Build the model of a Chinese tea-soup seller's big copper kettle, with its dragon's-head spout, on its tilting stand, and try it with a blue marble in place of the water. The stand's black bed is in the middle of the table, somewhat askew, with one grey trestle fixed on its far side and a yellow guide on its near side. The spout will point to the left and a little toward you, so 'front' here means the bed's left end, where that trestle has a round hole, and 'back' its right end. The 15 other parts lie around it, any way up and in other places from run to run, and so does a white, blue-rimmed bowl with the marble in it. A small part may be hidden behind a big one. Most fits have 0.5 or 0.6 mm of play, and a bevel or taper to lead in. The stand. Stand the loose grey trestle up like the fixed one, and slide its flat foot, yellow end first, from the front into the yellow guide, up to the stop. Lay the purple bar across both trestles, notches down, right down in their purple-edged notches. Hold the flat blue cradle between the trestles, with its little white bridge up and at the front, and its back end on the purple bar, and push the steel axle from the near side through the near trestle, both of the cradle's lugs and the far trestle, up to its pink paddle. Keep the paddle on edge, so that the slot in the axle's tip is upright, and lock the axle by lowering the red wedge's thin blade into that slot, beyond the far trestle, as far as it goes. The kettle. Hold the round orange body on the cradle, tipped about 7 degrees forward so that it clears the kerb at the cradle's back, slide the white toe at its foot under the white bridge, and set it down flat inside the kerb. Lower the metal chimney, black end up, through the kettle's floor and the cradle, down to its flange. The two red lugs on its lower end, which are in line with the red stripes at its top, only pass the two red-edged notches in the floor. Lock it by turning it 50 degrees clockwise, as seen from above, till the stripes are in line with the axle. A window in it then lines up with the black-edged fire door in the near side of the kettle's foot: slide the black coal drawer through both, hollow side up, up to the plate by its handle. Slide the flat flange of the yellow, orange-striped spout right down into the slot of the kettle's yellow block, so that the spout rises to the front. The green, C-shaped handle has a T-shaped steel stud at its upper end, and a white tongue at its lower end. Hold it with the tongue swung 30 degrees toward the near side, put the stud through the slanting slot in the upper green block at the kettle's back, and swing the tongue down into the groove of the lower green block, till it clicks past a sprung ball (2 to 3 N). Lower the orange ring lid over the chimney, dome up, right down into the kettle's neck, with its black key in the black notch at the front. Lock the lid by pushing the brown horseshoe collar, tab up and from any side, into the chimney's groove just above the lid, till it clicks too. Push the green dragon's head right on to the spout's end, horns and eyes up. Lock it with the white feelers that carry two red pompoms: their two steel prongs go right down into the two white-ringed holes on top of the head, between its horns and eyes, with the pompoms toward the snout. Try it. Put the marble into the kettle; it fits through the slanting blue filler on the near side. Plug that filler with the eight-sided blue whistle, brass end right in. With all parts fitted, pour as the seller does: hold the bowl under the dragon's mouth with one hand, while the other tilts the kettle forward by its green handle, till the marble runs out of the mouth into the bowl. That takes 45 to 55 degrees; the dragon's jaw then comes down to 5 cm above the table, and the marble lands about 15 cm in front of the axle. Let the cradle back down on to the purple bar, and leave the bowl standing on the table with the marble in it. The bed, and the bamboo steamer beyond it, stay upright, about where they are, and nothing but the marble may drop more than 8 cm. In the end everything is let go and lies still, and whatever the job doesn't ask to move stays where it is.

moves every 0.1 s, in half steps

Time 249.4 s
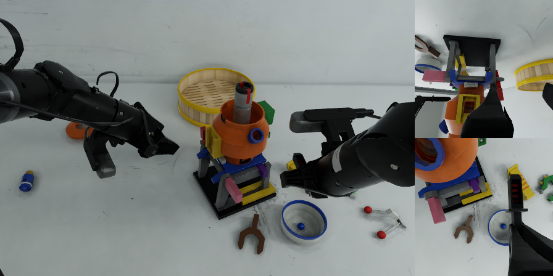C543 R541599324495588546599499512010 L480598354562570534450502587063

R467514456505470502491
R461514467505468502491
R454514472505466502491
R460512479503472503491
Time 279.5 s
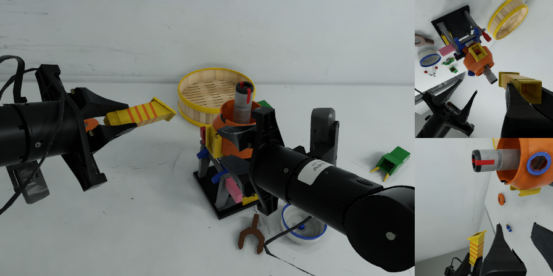C543 R506575326444533576514594470043 L472562326558542570459441569022

R555534490472510497500 L514492516519514527490
R532520492482506499500 L513492518522516529490
R513508494492502502500 L516492521524518533490
R505500496 L520494524528522538490
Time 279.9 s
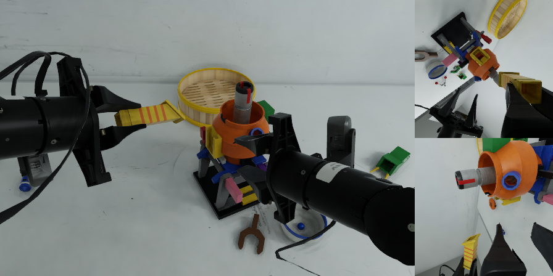C543 R511579326448540575513591461043 L475564328558546567477430567022

R505500496 L522494525529524540490
R505498496 L523494527529524540490
R505498496 L524494529531524539490
R504498498 L524496529531524539490
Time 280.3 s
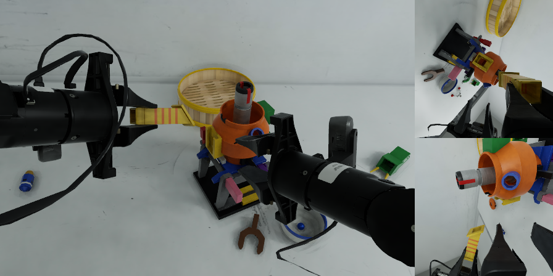C543 R512578326447540575513591461043 L479566331558550565502420560022

L526496528531524539490
L527496530531524539490
L527496530533526538490
L529496531532526536490
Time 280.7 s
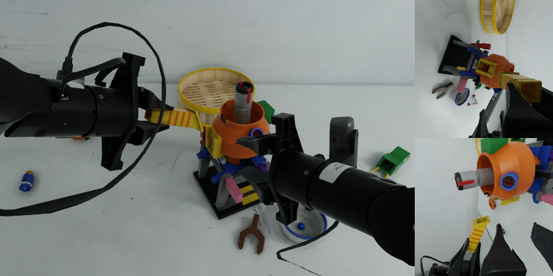C543 R512579325447540575512591460043 L483568334557554562524417549022

L531496530530524532490
L524492524526518523490
L519492522522512519490
L516490521520510515490
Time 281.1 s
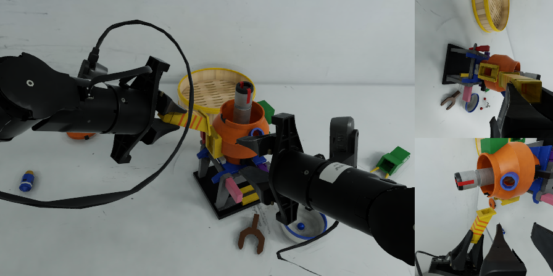C543 R512579325447540575512591460043 L487571338556556561542417537022

L515488519518508511490
L515488518518508511490
L515486518516508510490
L515486519516508510490
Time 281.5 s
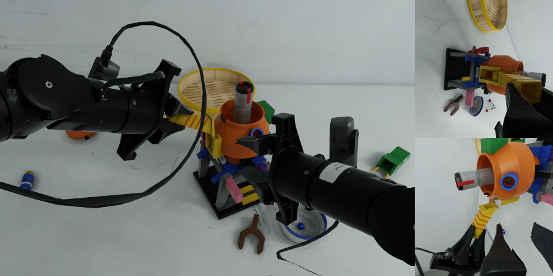C543 R512579325447540575512591460043 L489572339556557561548418532022

L513486518516508510490
L510486513514504507490
L506482508512502503490
L504480509512500501490
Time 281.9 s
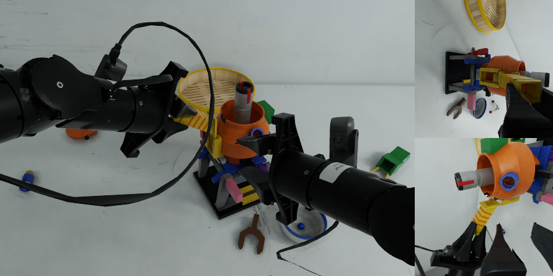C543 R512579325447540575512591460043 L491573341556557560552420528022

L502480508509500500490
L502480508509500500490
L502482508509500500490
L502484505507500501490
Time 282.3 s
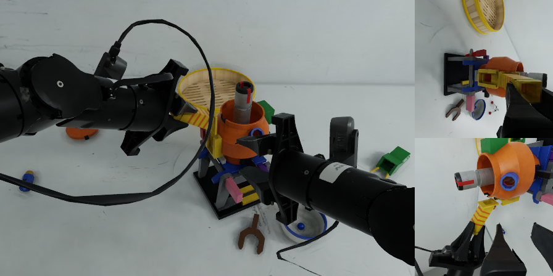C543 R512579325447540575512591460043 L491572341556556561552419527022

L502486504
L501490502
L500496500
hold
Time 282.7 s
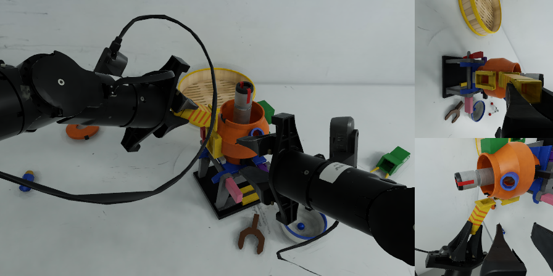C543 R512579325447540575512591460043 L491571342555555562553419525022

hold
L499504498
L501510497502502499490
L502516495
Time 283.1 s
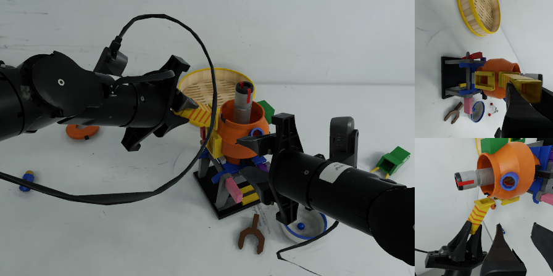C543 R512579325447540575512591460043 L491571342556554563553419523023

L501516493
L499514494
L500510496
L498510496
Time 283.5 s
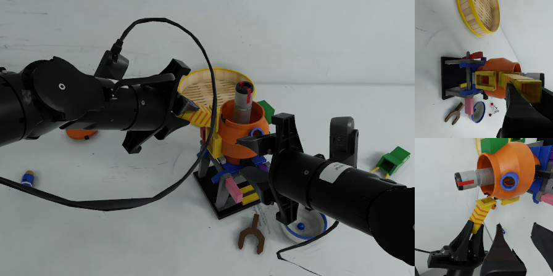C543 R512579325447540575512591460043 L491571342556554563553418522023

L498510496
L498510495
L498508496
L499504498
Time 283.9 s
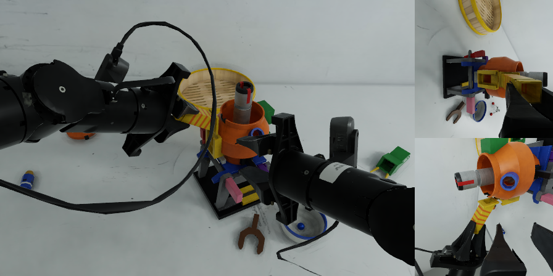C543 R512579325447540575512591460043 L491573341556554562553419523023

hold
hold
L498502501
L498506501
L498508501
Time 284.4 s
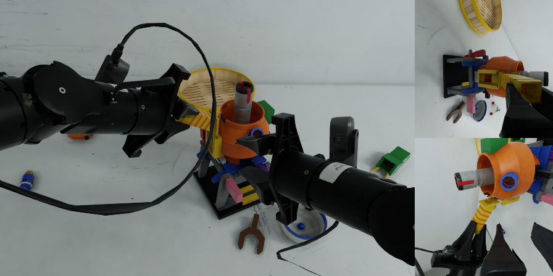C543 R512579325447540575512591460043 L491573341556555562553419523023

L498508501
L498510501
L498510501
L499510503
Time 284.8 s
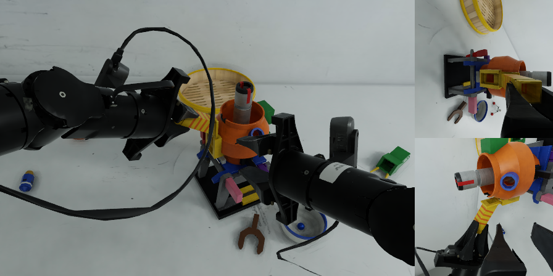C543 R512579325447540575512591460043 L491574341556554562553419523023

L499510503
L499510503
L499508503
L499508503
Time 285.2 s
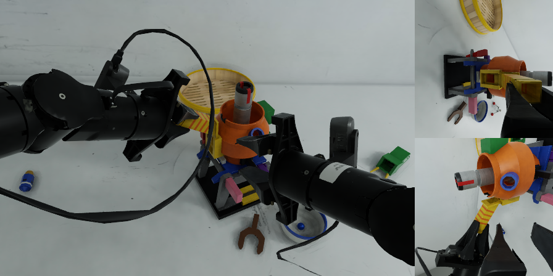C543 R512579325447540575512591460043 L491575341556554563553418523023

L499506503
L499506503
L499506503
L499506503
L499506503
L499504503
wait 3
L502514499498500501508
L504524498
